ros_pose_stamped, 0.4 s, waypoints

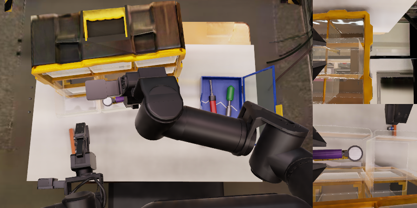R 337 131 186, 5 28 -96, 99 12 9, 27. L 242 269 159, 98 12 -14, 14 1 99, 24. Camera 164 49 975, 18 0 -98, -1 -100 0
right_pose: {position: {x: 0.3370, y: 0.1313, z: 0.1859}, orientation: {x: -0.652, y: -0.744, z: -0.124, w: 0.072}}
right_gripper: {position: 0.0273}
left_pose: {position: {x: 0.2423, y: 0.2687, z: 0.1589}, orientation: {x: 0.501, y: 0.564, z: 0.493, w: 0.434}}
left_gripper: {position: 0.0238}

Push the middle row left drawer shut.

right_pose: {position: {x: 0.3250, y: 0.1228, z: 0.2305}, orientation: {x: -0.629, y: -0.763, z: -0.124, w: 0.088}}
right_gripper: {position: 0.0283}
left_pose: {position: {x: 0.2692, y: 0.2718, z: 0.1590}, orientation: {x: 0.501, y: 0.563, z: 0.493, w: 0.435}}
